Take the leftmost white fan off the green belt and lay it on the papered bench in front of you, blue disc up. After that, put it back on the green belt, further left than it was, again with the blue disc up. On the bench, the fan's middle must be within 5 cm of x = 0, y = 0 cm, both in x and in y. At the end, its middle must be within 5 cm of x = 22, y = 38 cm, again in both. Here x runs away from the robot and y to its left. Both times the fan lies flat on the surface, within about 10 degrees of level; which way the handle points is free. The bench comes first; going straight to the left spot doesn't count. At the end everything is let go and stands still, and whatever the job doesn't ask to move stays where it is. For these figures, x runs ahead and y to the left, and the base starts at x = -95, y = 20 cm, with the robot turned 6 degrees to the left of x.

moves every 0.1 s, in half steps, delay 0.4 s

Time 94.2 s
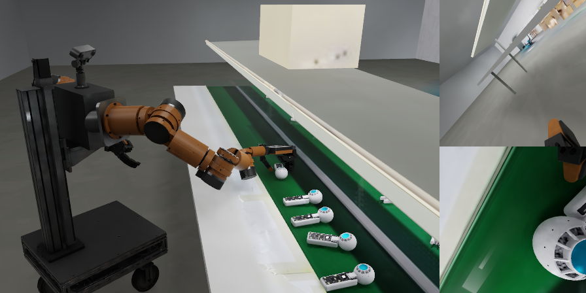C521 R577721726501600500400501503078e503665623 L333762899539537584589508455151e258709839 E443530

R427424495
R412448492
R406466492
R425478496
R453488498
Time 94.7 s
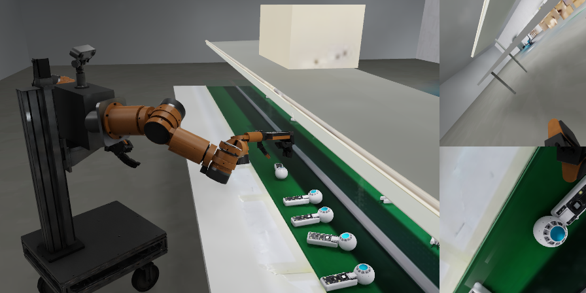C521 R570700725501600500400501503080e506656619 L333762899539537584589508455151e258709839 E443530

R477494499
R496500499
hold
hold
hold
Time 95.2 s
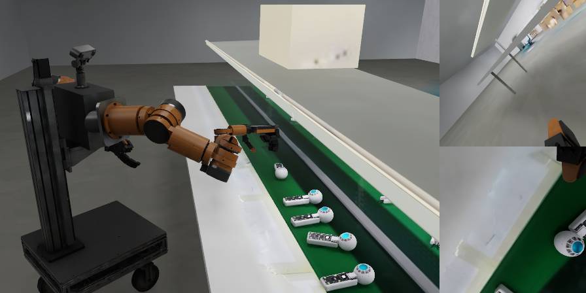C521 R552693723501600500400501503080e506653615 L333762899539537584589508455151e258709839 E443530

hold
hold
hold
hold
hold
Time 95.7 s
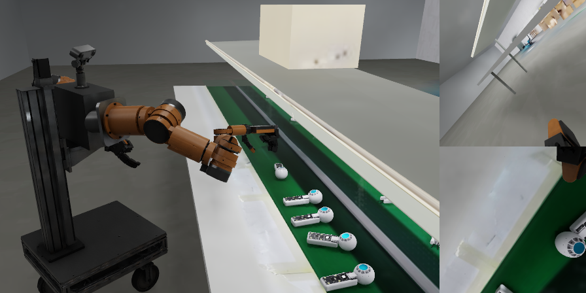C521 R552693723501600500400501503080e506653615 L333762899539537584589508455151e258709839 E443530

hold
hold
hold
hold
hold
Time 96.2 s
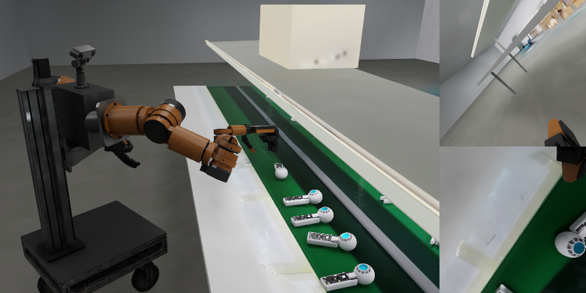C521 R552693723501600500400501503080e506653615 L333762899539537584589508455151e258709839 E443530

done
